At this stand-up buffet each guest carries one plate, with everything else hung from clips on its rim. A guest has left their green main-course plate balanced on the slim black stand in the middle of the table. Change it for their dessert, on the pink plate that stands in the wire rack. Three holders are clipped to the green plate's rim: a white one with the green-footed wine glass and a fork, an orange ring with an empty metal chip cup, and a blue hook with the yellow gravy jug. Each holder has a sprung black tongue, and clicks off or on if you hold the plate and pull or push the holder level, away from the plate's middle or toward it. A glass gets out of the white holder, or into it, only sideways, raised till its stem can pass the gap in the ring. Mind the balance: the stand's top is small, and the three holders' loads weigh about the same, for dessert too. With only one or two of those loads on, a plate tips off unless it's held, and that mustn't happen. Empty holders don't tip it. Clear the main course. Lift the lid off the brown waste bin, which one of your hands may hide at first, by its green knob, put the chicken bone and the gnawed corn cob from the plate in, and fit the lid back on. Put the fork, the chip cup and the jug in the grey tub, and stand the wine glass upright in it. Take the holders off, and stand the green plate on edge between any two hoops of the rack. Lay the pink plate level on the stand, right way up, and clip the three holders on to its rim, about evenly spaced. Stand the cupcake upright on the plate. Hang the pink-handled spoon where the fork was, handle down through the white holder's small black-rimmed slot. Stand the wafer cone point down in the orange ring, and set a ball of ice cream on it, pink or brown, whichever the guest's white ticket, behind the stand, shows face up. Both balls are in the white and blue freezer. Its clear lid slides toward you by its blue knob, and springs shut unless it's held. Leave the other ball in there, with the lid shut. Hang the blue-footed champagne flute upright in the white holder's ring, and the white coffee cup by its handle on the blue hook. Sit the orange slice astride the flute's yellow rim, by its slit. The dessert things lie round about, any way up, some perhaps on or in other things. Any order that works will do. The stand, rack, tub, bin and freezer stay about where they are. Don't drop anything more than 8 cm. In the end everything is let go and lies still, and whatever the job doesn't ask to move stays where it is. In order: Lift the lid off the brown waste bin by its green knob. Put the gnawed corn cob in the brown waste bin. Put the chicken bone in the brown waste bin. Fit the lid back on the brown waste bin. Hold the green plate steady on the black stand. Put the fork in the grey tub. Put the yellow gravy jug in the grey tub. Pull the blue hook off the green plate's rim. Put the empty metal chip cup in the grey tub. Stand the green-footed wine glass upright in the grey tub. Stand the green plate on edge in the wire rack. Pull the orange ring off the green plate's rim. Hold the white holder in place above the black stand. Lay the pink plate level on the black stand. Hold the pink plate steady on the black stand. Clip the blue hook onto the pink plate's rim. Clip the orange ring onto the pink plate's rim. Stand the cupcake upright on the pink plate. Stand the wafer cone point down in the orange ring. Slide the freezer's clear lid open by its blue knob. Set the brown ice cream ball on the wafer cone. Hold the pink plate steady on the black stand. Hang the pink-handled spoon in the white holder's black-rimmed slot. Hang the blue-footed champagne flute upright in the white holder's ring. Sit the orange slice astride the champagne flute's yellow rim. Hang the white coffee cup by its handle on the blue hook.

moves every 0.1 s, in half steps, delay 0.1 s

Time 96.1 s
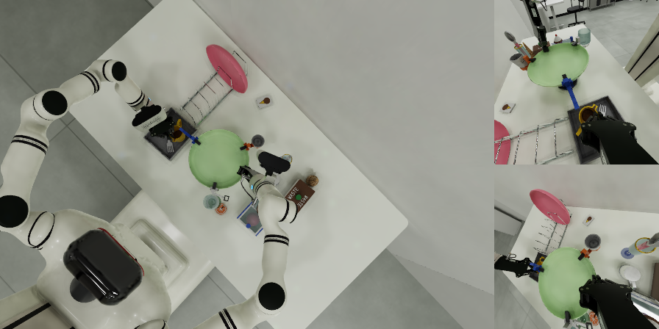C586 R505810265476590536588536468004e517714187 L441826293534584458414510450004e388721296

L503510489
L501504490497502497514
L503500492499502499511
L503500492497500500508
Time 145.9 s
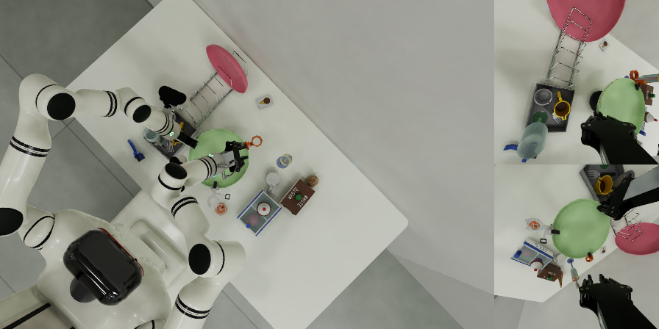C586 R504783276551581528483478596024e487689215 L462810284533593482582463457004e406689293

R492542511489484489500
R493534510492486492500
R497530511490486490500
R497530508490488490500
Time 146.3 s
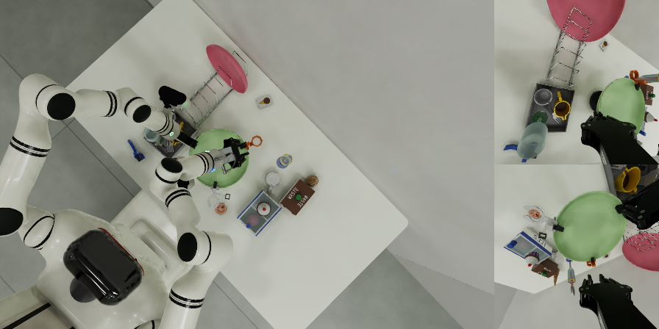C586 R504791279556578528470488595024e481697218 L462810284533593482582463457004e406689293

R496528507492490494500
R496522507493492496500
R499520504496494496500
R496520501496494496500
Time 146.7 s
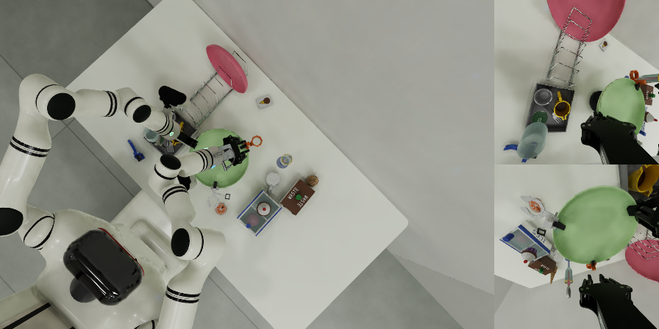C586 R504795281558577527463495593024e477702219 L462810284533593482582463457004e406689293

R497518503494492494500
R499518504494492494500
R497514503496496499500
R497510500
